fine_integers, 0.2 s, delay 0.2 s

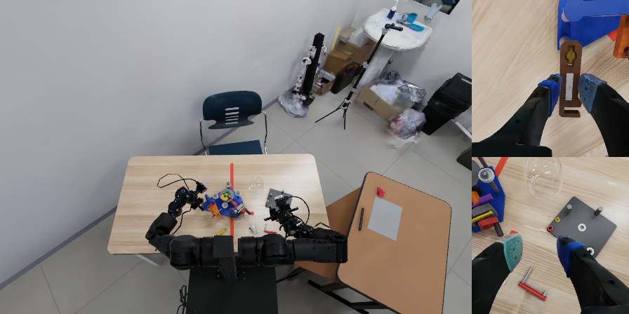R 261 -214 208, 73 24 -64, 32 -95 1, 30. L 321 178 107, 19 -19 -96, -70 -71 0, 17. Camera -172 -30 1359, 53 0 -85, -1 -100 -1
26059,-21384,20754,-26961,-4479,-12646,3004,32061,17765,10705,27834,-11449,3840,1733

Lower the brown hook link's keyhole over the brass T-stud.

26082,-21376,20764,-26960,-4483,-12659,3068,31953,17631,9882,27765,-11510,3875,0
